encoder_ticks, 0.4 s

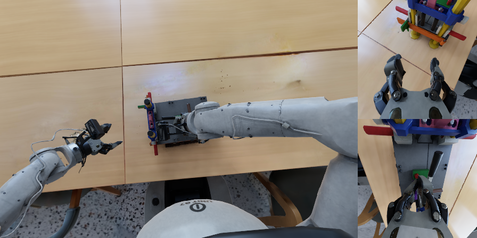R joints 34 -79 -46 -106 1 -5 28, 369 18 158, 14 35 -93, 98 5 17, 0. L joints 8 -4 25 -104 38 -27 12, 355 289 142, 42 -70 -58, -85 -53 2, 69. Camera 238 32 909, 20 -2 -98, -9 -100 0
2433,1154,1525,845,2062,1994,2361,0,2144,2006,2329,861,2476,1735,2180,69

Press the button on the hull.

2421,1148,1519,852,2055,1999,2356,0,2144,2006,2329,861,2476,1736,2180,70
